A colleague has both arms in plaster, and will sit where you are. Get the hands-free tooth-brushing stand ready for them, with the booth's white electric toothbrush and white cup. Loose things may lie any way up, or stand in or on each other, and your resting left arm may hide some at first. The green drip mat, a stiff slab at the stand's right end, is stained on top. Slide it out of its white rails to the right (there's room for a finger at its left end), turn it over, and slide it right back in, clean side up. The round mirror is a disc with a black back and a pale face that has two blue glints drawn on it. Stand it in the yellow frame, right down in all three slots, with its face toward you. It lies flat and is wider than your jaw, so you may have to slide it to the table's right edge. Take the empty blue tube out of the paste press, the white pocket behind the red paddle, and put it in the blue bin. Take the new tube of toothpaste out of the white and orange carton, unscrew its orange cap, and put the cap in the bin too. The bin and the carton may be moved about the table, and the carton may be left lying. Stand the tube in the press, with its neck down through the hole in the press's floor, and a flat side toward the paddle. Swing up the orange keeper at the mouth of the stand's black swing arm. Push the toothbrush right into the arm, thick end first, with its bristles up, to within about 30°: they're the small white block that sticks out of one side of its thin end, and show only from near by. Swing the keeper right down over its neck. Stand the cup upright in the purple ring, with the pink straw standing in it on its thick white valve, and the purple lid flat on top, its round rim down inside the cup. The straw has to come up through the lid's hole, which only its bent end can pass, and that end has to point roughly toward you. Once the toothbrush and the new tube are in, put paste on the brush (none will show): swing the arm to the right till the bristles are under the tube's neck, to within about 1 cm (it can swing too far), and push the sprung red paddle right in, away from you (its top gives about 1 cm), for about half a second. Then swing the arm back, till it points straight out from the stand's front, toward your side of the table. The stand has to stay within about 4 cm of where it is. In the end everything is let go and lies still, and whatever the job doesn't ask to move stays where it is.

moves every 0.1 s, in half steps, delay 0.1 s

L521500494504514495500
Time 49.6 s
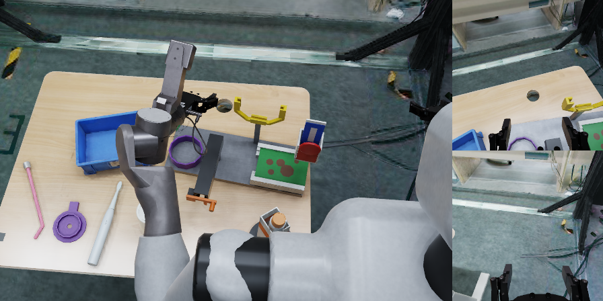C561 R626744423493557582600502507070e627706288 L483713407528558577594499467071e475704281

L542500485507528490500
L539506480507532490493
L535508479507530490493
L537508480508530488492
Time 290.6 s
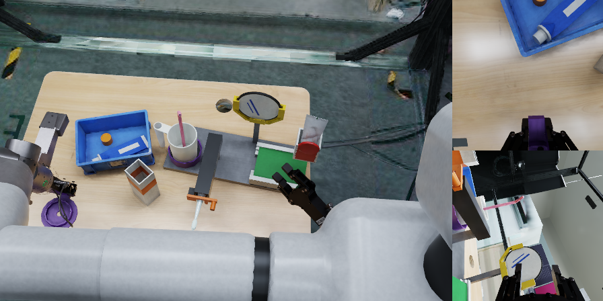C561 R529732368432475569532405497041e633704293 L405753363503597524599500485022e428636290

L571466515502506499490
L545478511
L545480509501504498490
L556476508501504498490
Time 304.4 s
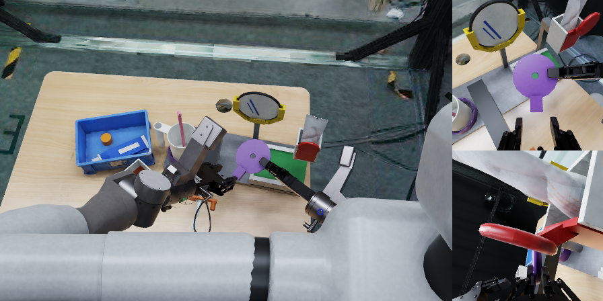C561 R519737378426508567528594519011e616708273 L499732366554568549573491432038e428631285

L499502496
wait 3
L511520505
L519534514502500501500
L521534513
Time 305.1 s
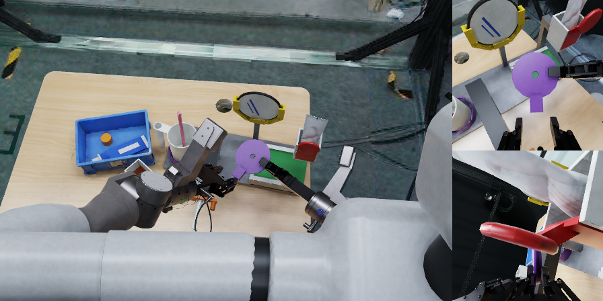C561 R519737377426508567528594520011e616708273 L500735366554568549573491432038e428632287

L517526511
L516520511
L514516510
L508514507
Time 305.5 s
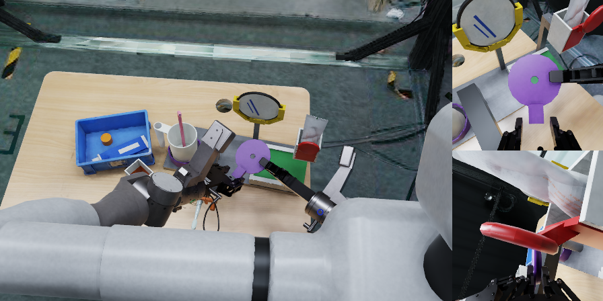C561 R519737377426508567528594520011e616708273 L504739368554567550573492432038e428637292

L507512506
L507510506
L507510506
L507512506
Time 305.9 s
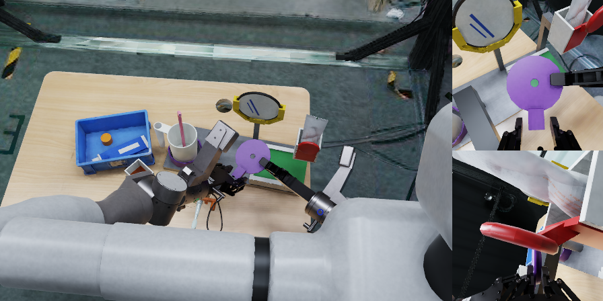C561 R519737377426508567528594520011e616708273 L505741370554568550573492432038e429640294

L505510506
L504506501499500502462
L500502500499500502462
L502500501500500500475
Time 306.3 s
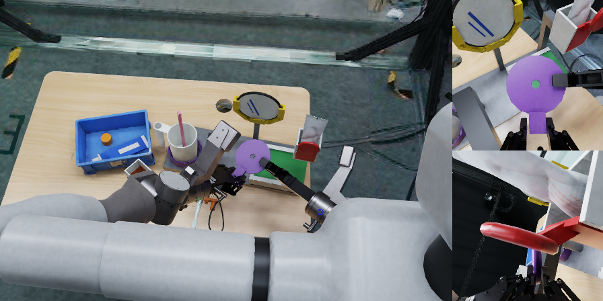C561 R519737377426508567528594520011e616708273 L506743371554568550573492432024e429642296

L502500501500500500480
L502500501500500500480
L500500500500500500480
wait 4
R502502501500500500522
R502502501500500500522
R500500500500500500517
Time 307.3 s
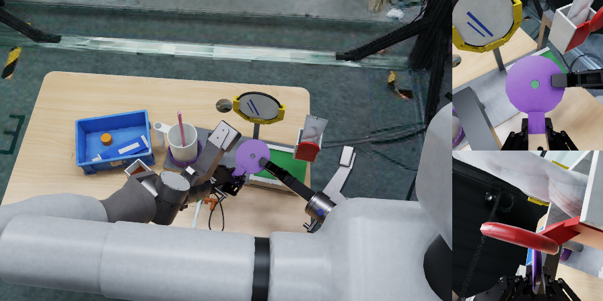C561 R519737377426508567528594520021e616708273 L506743371554568550573492432022e429642296

hold
hold
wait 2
R524498482
R548496464
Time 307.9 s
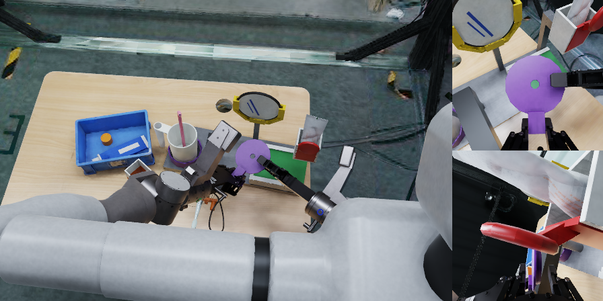C561 R520737377426508567528594520031e618708272 L506743371554568550573492432022e429642296

R562502454498496499500
R539502468
R545500482500494500500 L476486512508496502490
R558498486500488500500 L450472521517494505490
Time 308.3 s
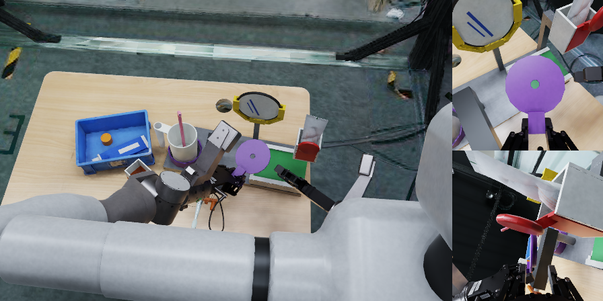C561 R529737371425508566528594520031e625707267 L506743371554568550573492432022e429642296

R576502489501486498500 L436466525521492506490
R552500493501490498500 L454480514513494504490
R523500499 L454478514511494505490
R502498501 L445470517514492508490
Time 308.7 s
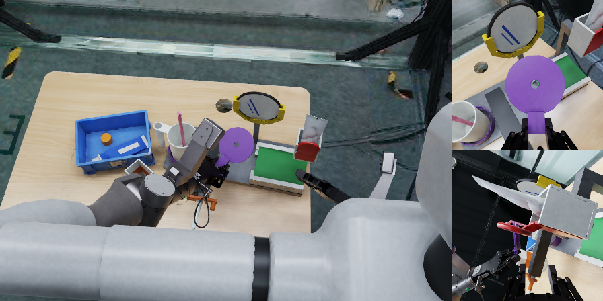C561 R540736369420509559526594522031e636704266 L496737375549563560576503435022e428636291

R500498500 L435464522520490510490
L458474515515494506490
L456474508510490507490
L445464511514486510490
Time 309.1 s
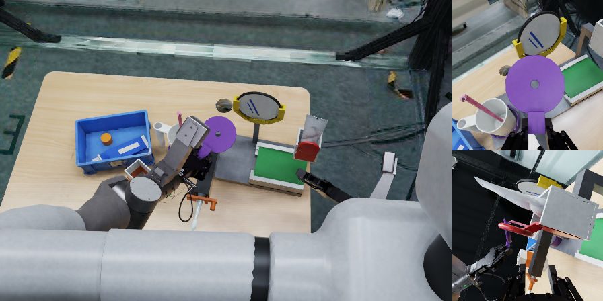C561 R540736369420508559526594522031e636704266 L487731378543558569578513439022e428633287

L440458511517486513490
L465474506510492509490
L469470499507488512490
L462460495508482517490
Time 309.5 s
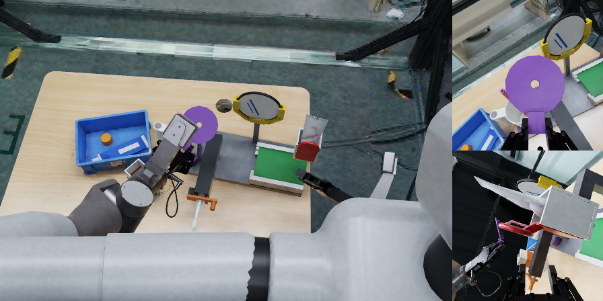C561 R540736369420508559526594522031e636704266 L476724380531555578582526449022e429628283

L468460495508484515490
L473478507509486513490
L473494515509486513490
L483502509506492508490
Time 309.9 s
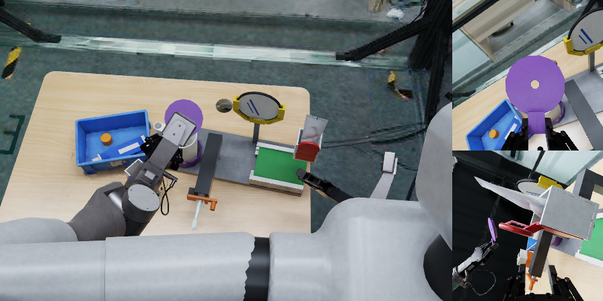C561 R540736369420508559526594522031e636704266 L468719381515553584584538461022e429625280

L495508509
L497514512
L497514512502498501490
L497512510
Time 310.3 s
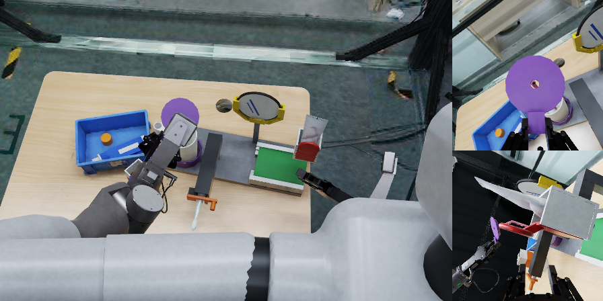C561 R540736369420508559526594522031e636704266 L466721383511551585584541464022e429627282

L500512508
L498512508502500501490
L498512508
L499510504
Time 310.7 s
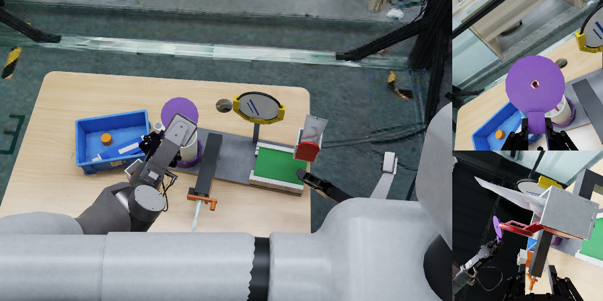C561 R540736369420508559526594522031e636704266 L466723384511550586584542465022e429630284

L499504502
hold
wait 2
L501504504502500501490
L500510508504498499490
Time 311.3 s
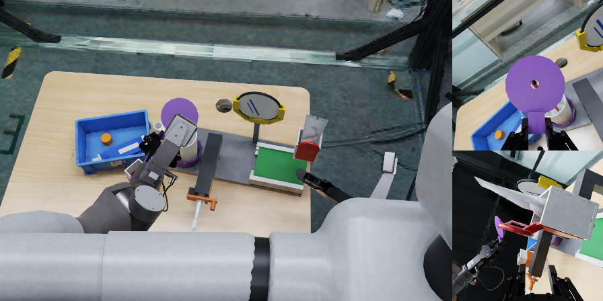C561 R540736369420508559526594522031e636704266 L466724385511550586584542465022e428631286

L501514511502496499490
L502516509502496501490
L499514510
L499514510
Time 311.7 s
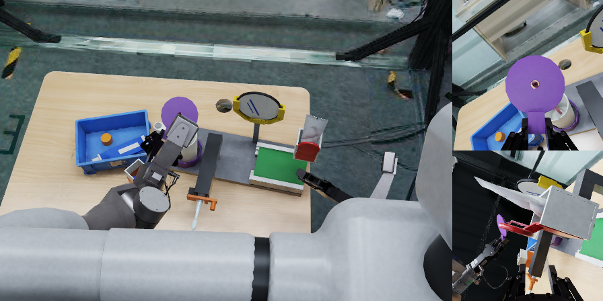C561 R540736369420508559526594522031e636704266 L466726387509548587585543468022e428634288

L498508508
L498506506
L498508508
L500506508
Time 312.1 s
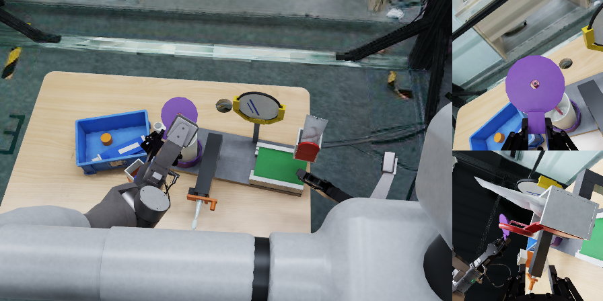C561 R540736369420508559526594522031e636704266 L465728388508548587585543468022e428636290

L500506508499500498490
L497508510496500499490
L497502510
L500496508
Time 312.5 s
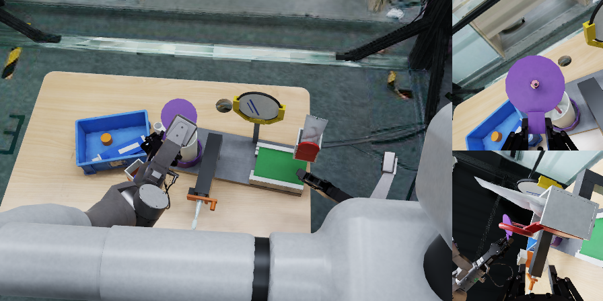C561 R540736369420508559526594522031e636704266 L465731389509550586585541467022e428637291

L502492507
L502492507
L502492507
L502492507
L502492507
L500494506
L499496504
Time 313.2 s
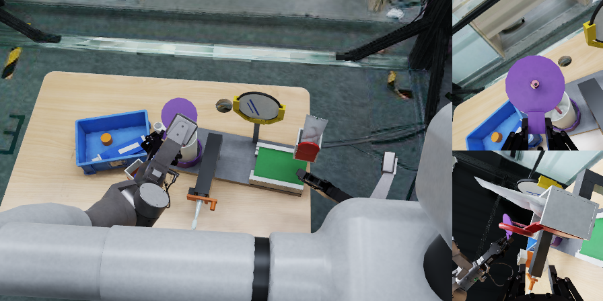C561 R540736369420508559526594522031e636704266 L465730389509550586585542467022e428637291

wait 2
L500502508487498494490
L498506514474496490490
L497496518472498490490
L498494514469500491490
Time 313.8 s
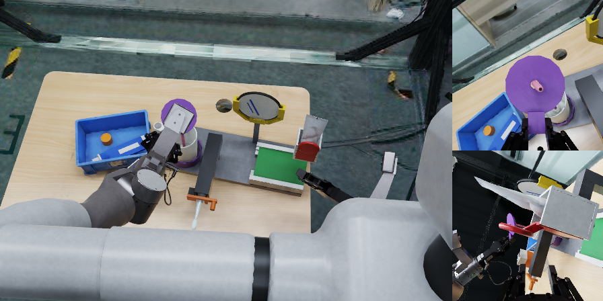C561 R540736369420508559526594522031e636704266 L465732390509559580587534465022e428636290

L497496512467500490490
L497496512469500491490
L495516509469500493490
L498534506467500490490
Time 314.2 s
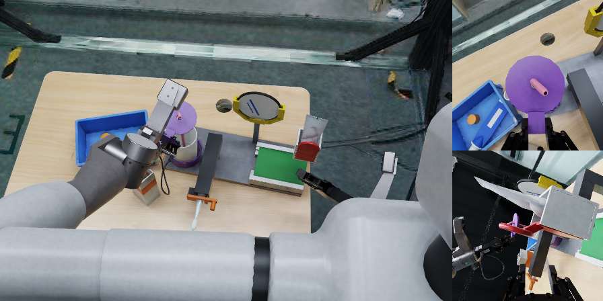C561 R540736369420508559526594522031e636704266 L465734390515578560589516457022e428635290

L499540504475498493490
L496532505485498495490
L500530500487500496490
L498524501490500497490
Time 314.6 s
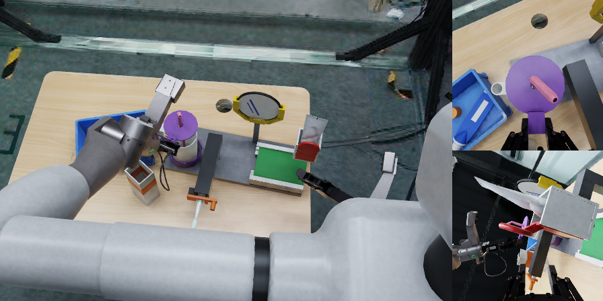C561 R540736369420508559526594522031e636704266 L465742390519587546590504456022e429639296

L499516504492500498490
L498514501
L499514502
L500516500
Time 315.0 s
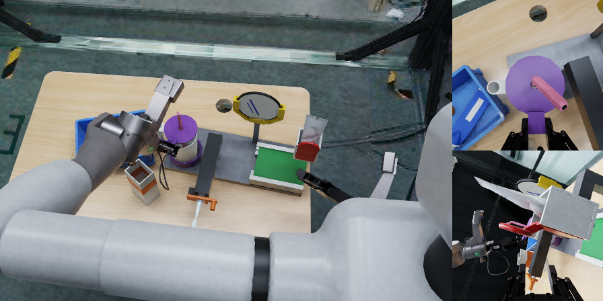C561 R540736369420508559526594522031e636704266 L465745391520588542590501456022e429641299

L499520496
L497520495
L498516491
L498510491
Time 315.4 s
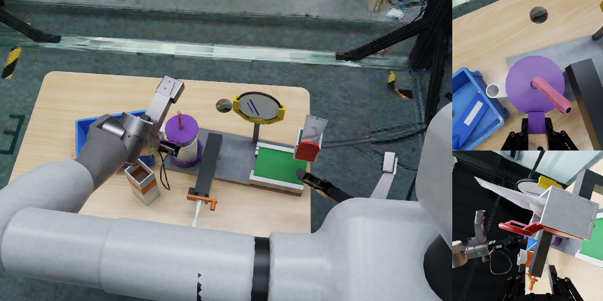C561 R540736369420508559526594522031e636704266 L465747392521588543590501456022e430642300

L498508491
L498508491
L498508491
L498508491
L497506495
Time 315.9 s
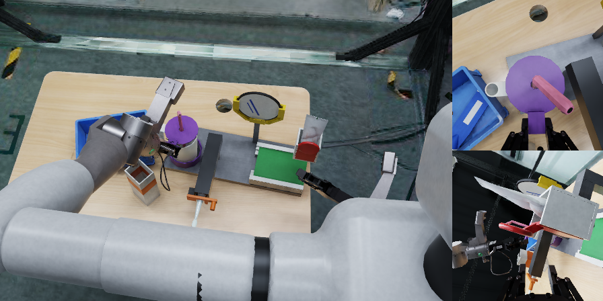C561 R540736369420508559526594522031e636704266 L465748391521588543590500456022e430643300

L499504498
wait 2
L501508498
L501514498
L501512498
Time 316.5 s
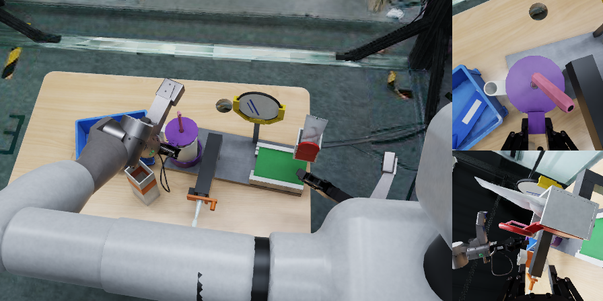C561 R540736369420508559526594522031e636704266 L465749391521588543590500456022e430643300

L500512500
L500514500
L501516498
L499516498
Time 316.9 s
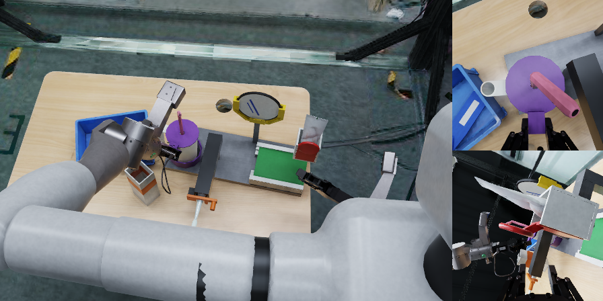C561 R540736369420508559526594522031e636704266 L466751391521588543590500456022e430644301

L498510499
L498504499
L499504498
L499504498
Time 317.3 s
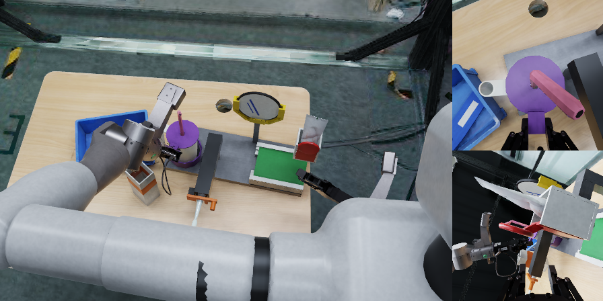C561 R540736369420508559526594522031e636704266 L466752391521588543590500456022e430644302

L499504498
L499502498
L499502498
L499504498
L499504498
L499502498
L499502498
L499504498
L499504498
L499502498498500501520
L499502498498500501520
L499502498500500500516
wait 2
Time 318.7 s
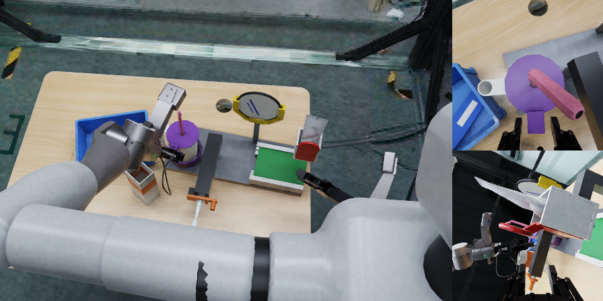C561 R540736369420508559526594522031e636704266 L466753391520588542590500456040e430645302

hold
hold
L492464483
L484428468
L468416461
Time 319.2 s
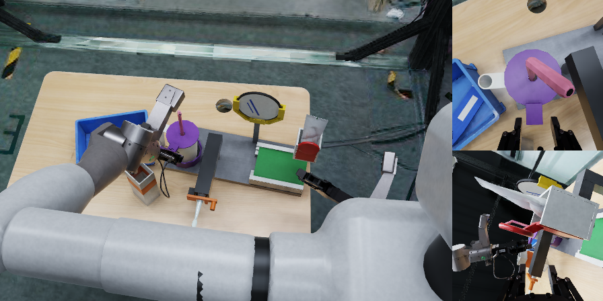C561 R540736369420508559526594522031e636704266 L464749387520589541590500456040e430642298

L459418461
L447430453
L445434452
L466458475
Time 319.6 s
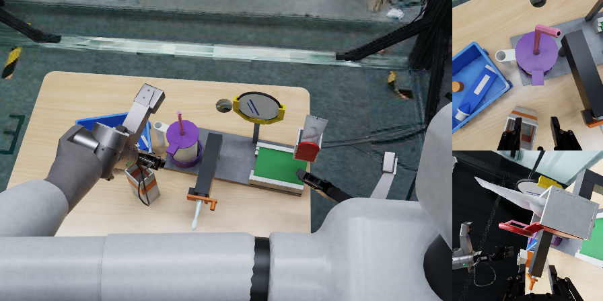C561 R540736369420508559526594522031e636704266 L457737378521589541590500455040e428632285

L489480501
L505490510
L503492509
L503492509
L503492509
L503492509
L503492509
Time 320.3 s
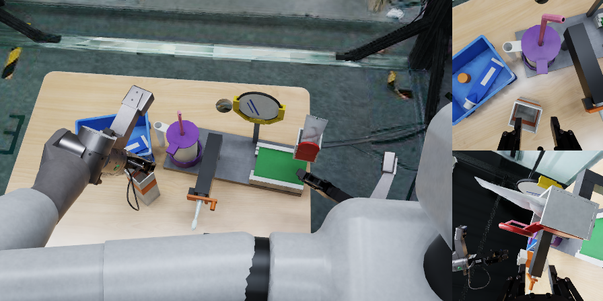C561 R540736369420508559526594522031e636704266 L452733374520589541590500456040e429628279

L502494507
L501496502
hold
hold
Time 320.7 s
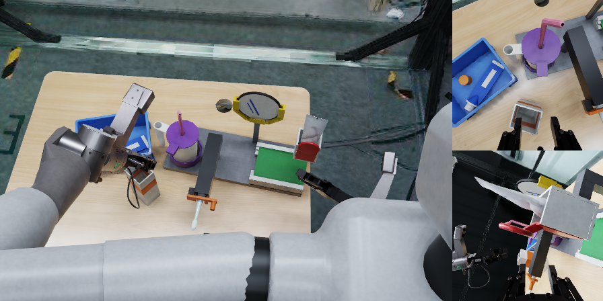C561 R540736369420508559526594522031e636704266 L453732374520588542590500456040e429628280

hold
hold
hold
hold
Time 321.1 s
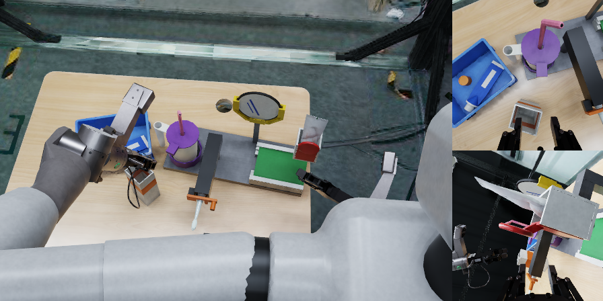C561 R540736369420508559526594522031e636704266 L453732375520588542590500456040e429628280

hold
hold
hold
hold
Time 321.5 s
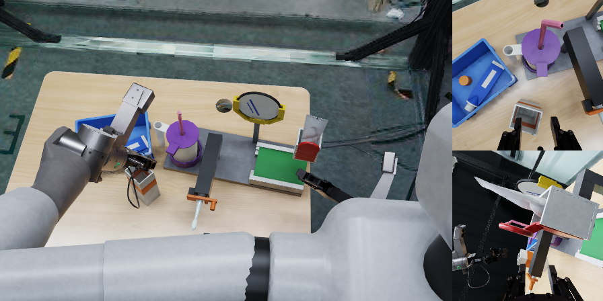C561 R540736369420508559526594522031e636704266 L453732375520588542590500456040e429628279

hold
hold
hold
